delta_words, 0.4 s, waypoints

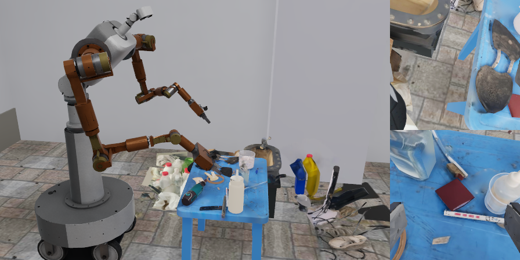R 115 791 1610, 75 66 4, 7 -1 -100, 58. L 77 715 2127, 67 74 -9, 6 -17 -98, 73. Camera 910, 0 34 94, 100 0 0

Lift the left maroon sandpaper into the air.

R left 73 up 9 away 124 ccw 12 tipleft 3 open 11 L left 8 down 74 near 126 tipaway 5 cw 3 tipleft 28 close 10
